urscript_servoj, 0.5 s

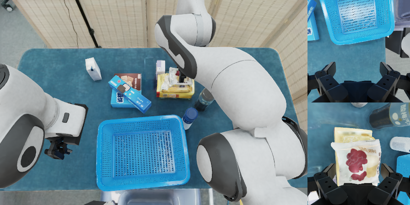R joints 10 51 6 -63 -2 95 55, 664 -82 132, -32 -4 -95, -94 -9 32, 85. L joints 1 -40 -1 -155 0 113 46, 325 250 298, -4 1 -100, -100 1 4, 85. Camera 239 3 854, 36 3 -93, 9 -100 1
servoj([0.1714, 0.8918, 0.1051, -1.0920, -0.0405, 1.6594, 0.9535]) # right
rq_move(0) # right
servoj([0.0151, -0.6948, -0.0187, -2.6967, -0.0067, 1.9674, 0.8042]) # left
rq_move(0) # left

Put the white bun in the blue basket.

servoj([0.1606, 0.7802, 0.1091, -1.2854, -0.0387, 1.7757, 0.9424]) # right
